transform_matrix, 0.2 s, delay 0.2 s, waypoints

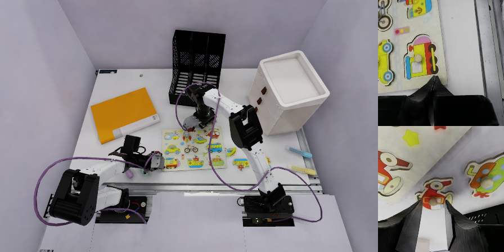R 412 -75 21, -2 -2 -100, 75 66 -3, 31. L 162 142 25, 4 -85 -52, -99 4 -14, 0. Camera -169 9 957, 51 2 -86, 0 -100 -2
right matrix: -0.663 0.749 -0.019 0.412 0.749 0.662 -0.024 -0.075 -0.005 -0.030 -1.000 0.021; gripper: 0.031
left matrix: -0.138 -0.990 0.037 0.162 -0.524 0.041 -0.851 0.142 0.841 -0.136 -0.524 0.025; gripper: 0.000

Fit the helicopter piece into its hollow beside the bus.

right matrix: -0.649 0.761 0.006 0.413 0.761 0.649 -0.005 -0.076 -0.008 0.001 -1.000 0.040
left matrix: -0.105 -0.993 0.055 0.160 -0.576 0.015 -0.817 0.150 0.811 -0.117 -0.574 0.015
